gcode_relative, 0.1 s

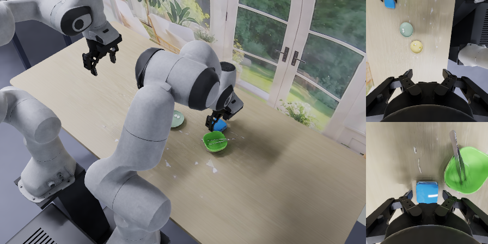R 578 -143 22, 0 1 -100, -99 11 0, 85. L 328 233 311, 0 1 -100, -100 0 0, 85. Camera -221 -588 1122, 50 40 -77, 62 -78 0

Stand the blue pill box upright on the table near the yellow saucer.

G4 P0
